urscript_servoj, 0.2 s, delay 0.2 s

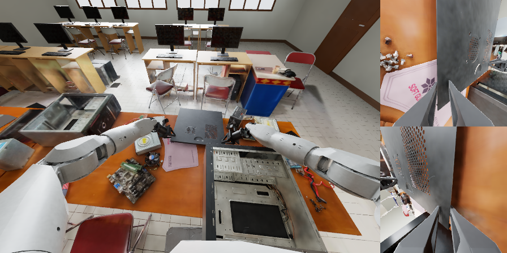R joints -55 -41 84 59 -127 -52 -3, 658 -184 37, 7 66 -75, -13 -74 -66, 22. L joints 62 36 -94 -51 115 50 13, 704 190 43, 11 -62 -77, -3 -78 63, 23. Torso joints -226. Base. Head 0 50. Camera 158 62 784, 65 0 -76, 1 -100 0
servoj([-0.9606, -0.7075, 1.4604, 1.0346, -2.2121, -0.9133, -0.0543]) # right
rq_move(194) # right
servoj([1.0898, 0.6305, -1.6376, -0.8879, 2.0005, 0.8722, 0.2249]) # left
rq_move(189) # left
set_torso([-0.226])
set_base([0.000, 0.000, 0.0000])
set_head([0.0000, 0.8668])

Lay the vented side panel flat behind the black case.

servoj([-0.9694, -0.7091, 1.4652, 1.0616, -2.2045, -0.8950, -0.1212]) # right
rq_move(151) # right
servoj([1.0963, 0.6438, -1.6402, -0.9334, 1.9904, 0.8545, 0.1384]) # left
rq_move(147) # left
